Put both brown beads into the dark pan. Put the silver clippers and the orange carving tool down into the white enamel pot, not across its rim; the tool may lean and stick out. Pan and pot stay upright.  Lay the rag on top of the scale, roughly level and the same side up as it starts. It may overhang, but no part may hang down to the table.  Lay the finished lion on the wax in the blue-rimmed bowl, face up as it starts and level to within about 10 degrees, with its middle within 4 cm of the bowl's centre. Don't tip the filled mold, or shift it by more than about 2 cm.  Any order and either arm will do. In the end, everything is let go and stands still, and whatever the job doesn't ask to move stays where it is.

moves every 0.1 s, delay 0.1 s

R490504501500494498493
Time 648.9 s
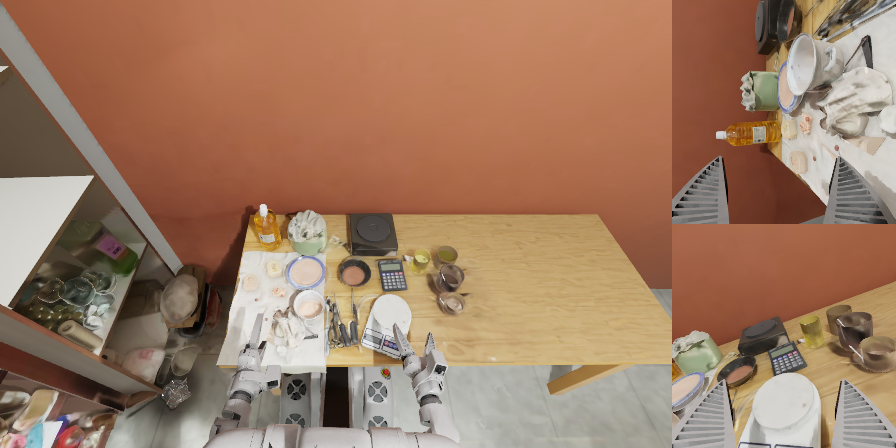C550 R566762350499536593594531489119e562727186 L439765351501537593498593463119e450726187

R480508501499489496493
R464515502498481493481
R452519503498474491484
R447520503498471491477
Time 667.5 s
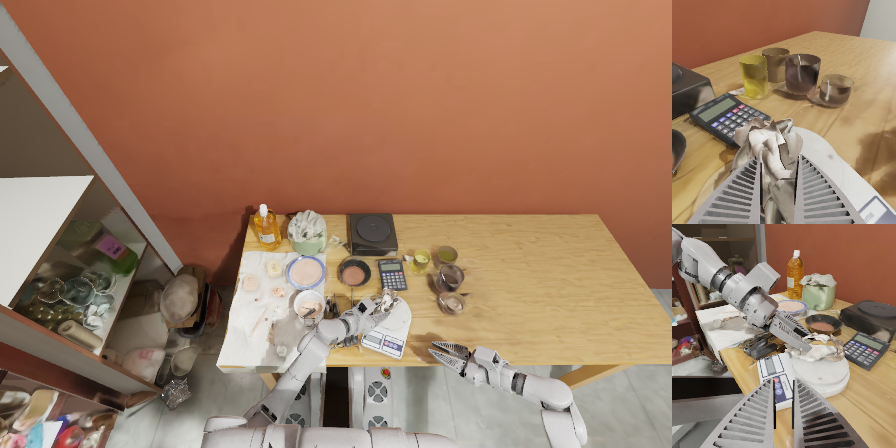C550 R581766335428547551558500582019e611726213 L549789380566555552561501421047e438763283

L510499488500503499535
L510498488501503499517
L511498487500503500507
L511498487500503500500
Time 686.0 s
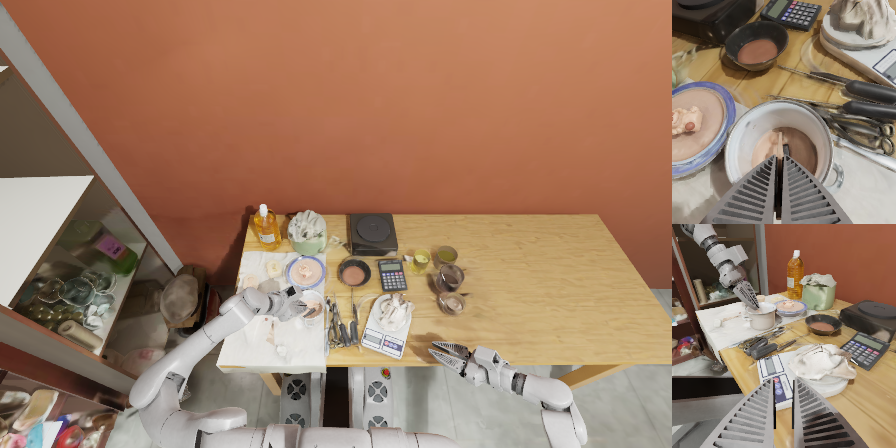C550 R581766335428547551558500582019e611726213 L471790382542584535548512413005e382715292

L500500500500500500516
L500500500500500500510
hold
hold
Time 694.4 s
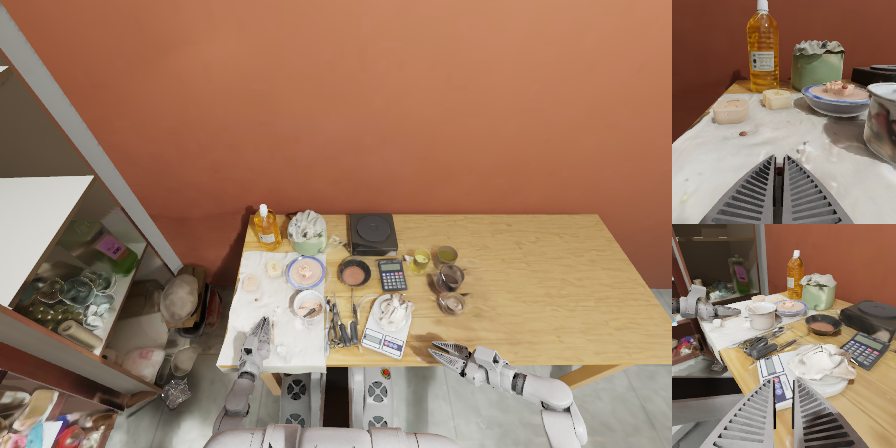C550 R581766335428547551558500582019e611726213 L430806377506530595600501494008e410747218

L499502499
L499502499
L499502499
L499502499
L501493500497501500500
L502484500496502501500
L504467502494504501500
L506456503492506501500
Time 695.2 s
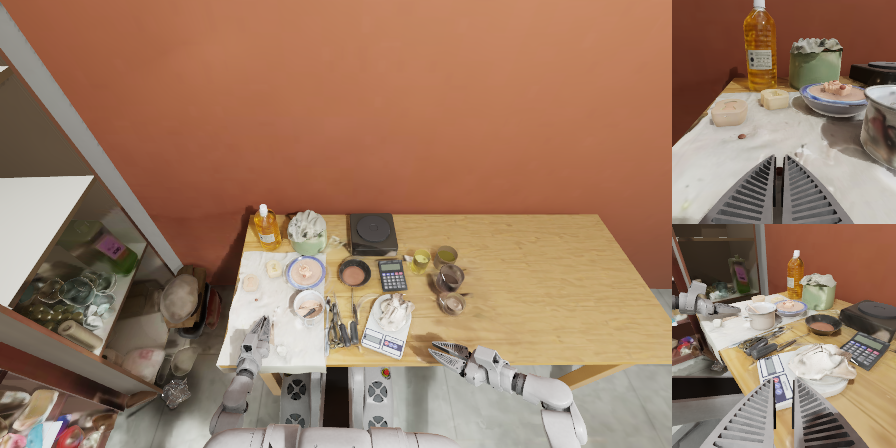C550 R581766335428547551558500582019e611726213 L430803377507535593600501492008e407745218

L519451509491508502500
L528452514491508502500
L540457526495507501500e497525550
L548466535499506501500e508534561
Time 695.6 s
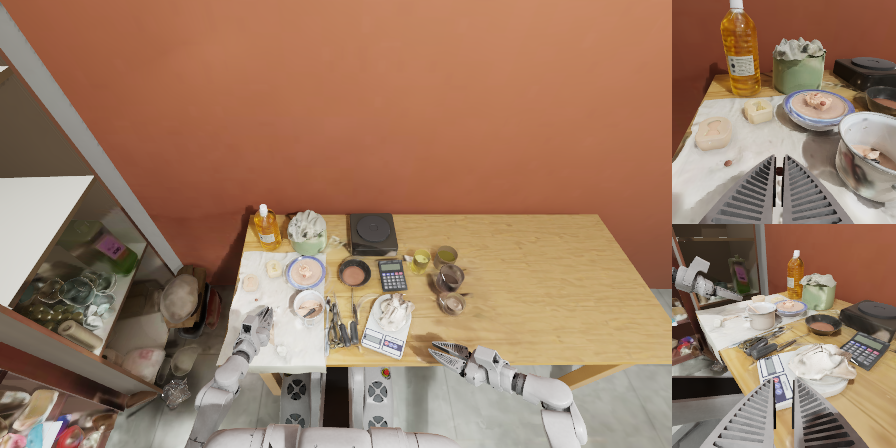C550 R581766335428547551558500582019e611726213 L439787380515549586598501482008e401744227

L554476542501505501500
L555483545501505501500
L553487545501505500500
L553488545501504500500
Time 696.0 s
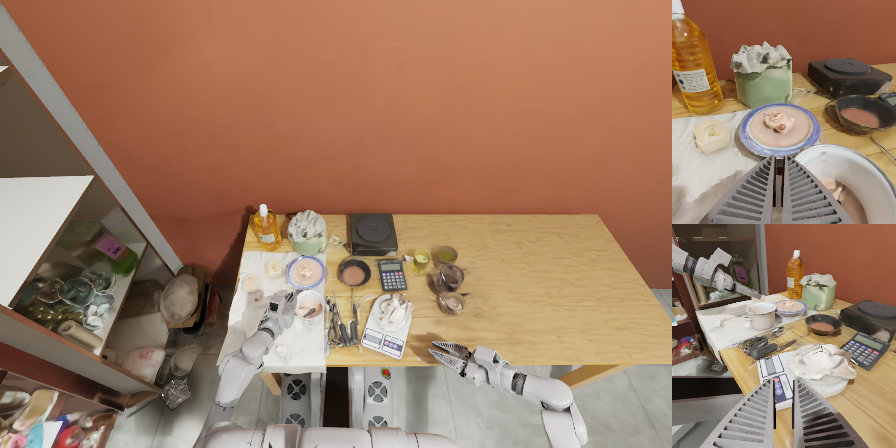C550 R581766335428547551558500582019e611726213 L462783394522551583596501474008e407756253

L553489545500504500500
L553488545500504500500
L552488545501504500500
L554489545500505500500
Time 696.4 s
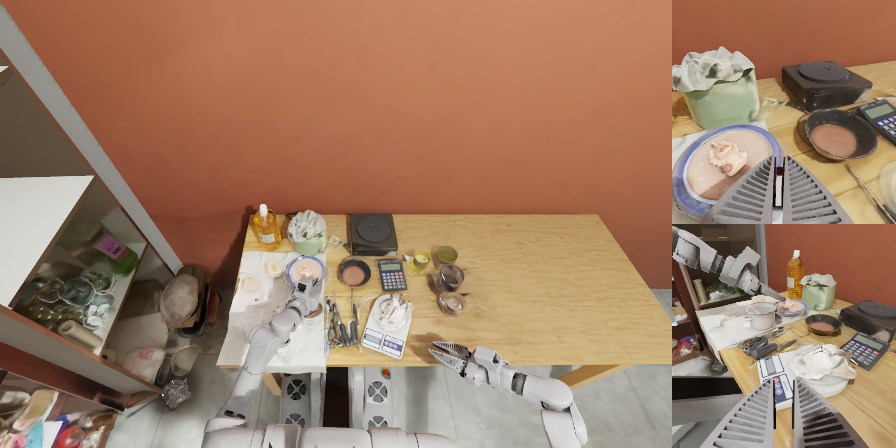C550 R581766335428547551558500582019e611726213 L486783410528554580594501467008e418759278

L554494545500504500500
L554497544500504500500
L546513537497502501500
L537526531494500503500
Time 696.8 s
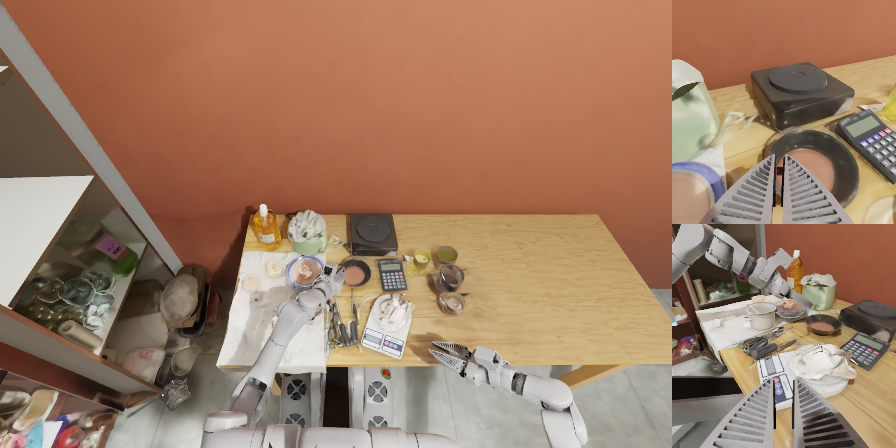C550 R581766335428547551558500582019e611726213 L509786425532557576592501460008e430755299

L526530520493500503500
L517526514495500502500
L508519509
L504513506
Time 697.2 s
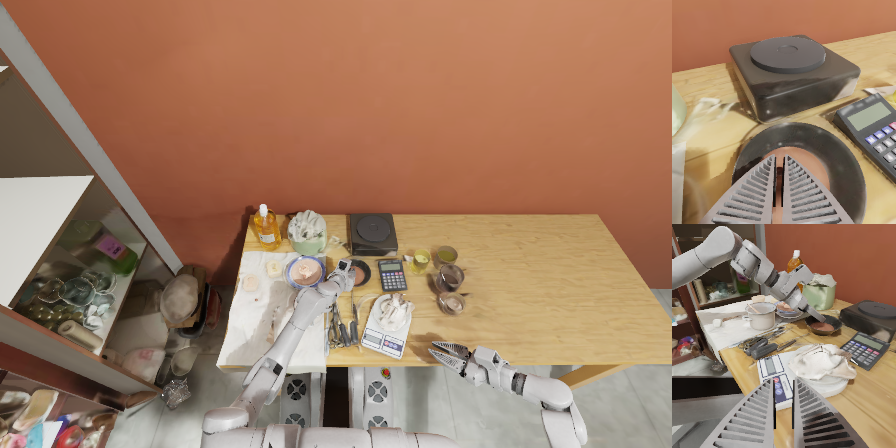C550 R581766335428547551558500582019e611726213 L518800431530565570592502460008e439749309

L501505504
L500500502
L500498502
L500498502
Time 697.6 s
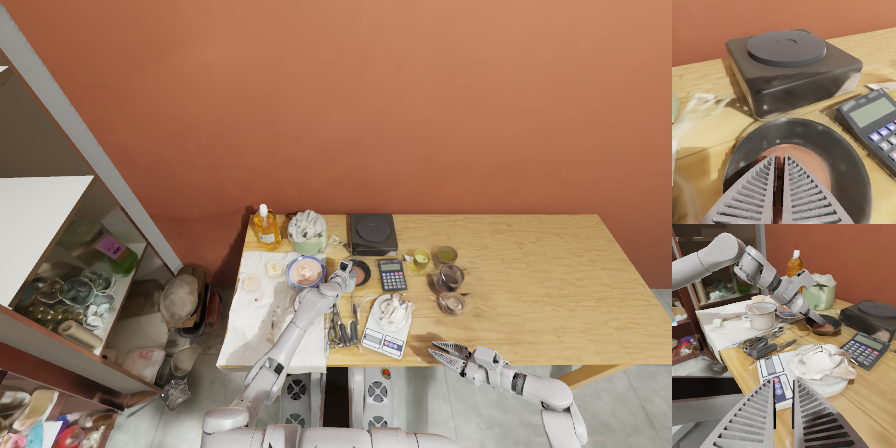C550 R581766335428547551558500582019e611726213 L519802432530565570592501460008e440749309

L499498502
L499498502
L500498501
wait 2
L500499501500500500514
L500499501500500500509
